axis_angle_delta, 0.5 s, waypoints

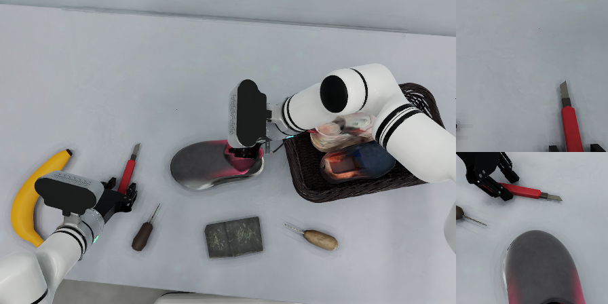R 406 8 70, 4 47 -88, 100 -1 5, 31. L 320 238 16, 58 -14 -80, -23 -97 0, 36. Camera 169 -3 879, 26 3 -97, 3 -100 -3

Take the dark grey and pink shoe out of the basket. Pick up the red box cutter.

right position: 0.1 0.0 0.1; rotation: 0.13 -0.06 0.99 0.2; gripper: 0.0
left position: 0.0 -0.1 -0.1; rotation: -0.31 0.11 0.94 0.3; gripper: 0.0
